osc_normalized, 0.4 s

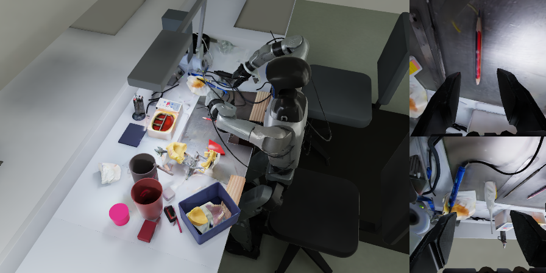R 258 -306 105, 58 16 -80, -27 96 -1, 60. L 296 -118 49, 10 -27 -96, 0 96 -27, 39. Camera 12 896 1125, 20 -62 -76, -95 -31 0

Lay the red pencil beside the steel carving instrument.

[0.000, 0.000, 0.000, 0.000, 0.000, 0.000, -0.46, -0.054, 0.086, 0.242, 0.003, -0.006, 0.008, -0.45]
